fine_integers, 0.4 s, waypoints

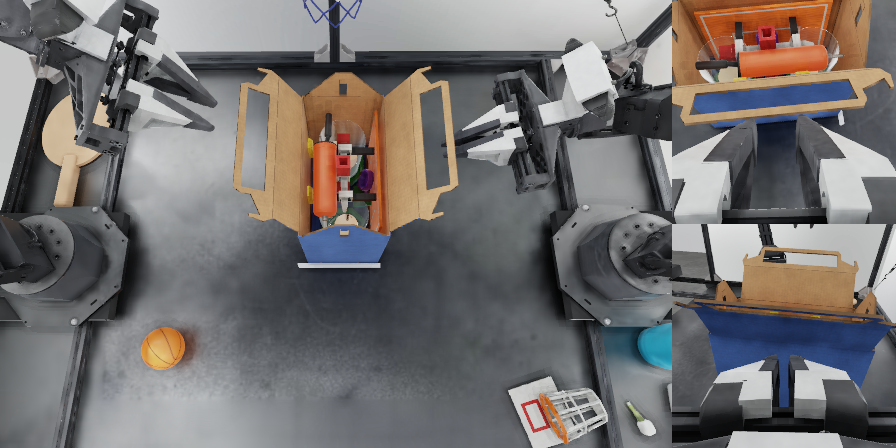R 120 -149 217, -11 96 -24, 99 13 4, 6. L 116 148 308, -5 -75 -67, -100 8 -2, 22. Camera -127 0 688, 29 1 -96, 0 -100 -1
11990,-14865,21651,-12651,-14805,-10328,620,11639,14800,30843,16419,-17881,7528,2221

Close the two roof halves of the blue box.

12045,-14867,21602,-12527,-14871,-10283,683,11583,17161,25775,14178,-15714,9195,1214
